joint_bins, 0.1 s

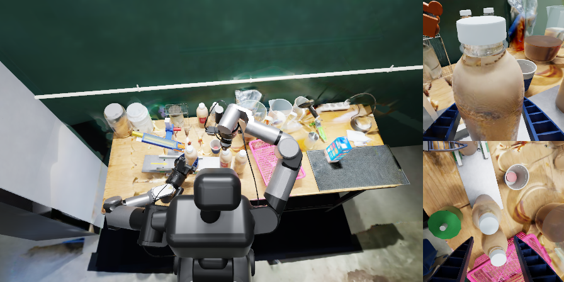R joints -116 -55 78 -89 -108 89 -101, 414 -89 300, 13 4 -99, 95 -30 11, 55. L joints -20 63 -59 -124 -50 41 -8, 429 116 133, 88 -43 -20, -43 -90 1, 72. Camera -181 -18 1344, 51 1 -86, -1 -100 -2

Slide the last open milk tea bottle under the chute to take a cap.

128 128 128 128 128 128 128 139 127 127 127 128 129 129 129 141
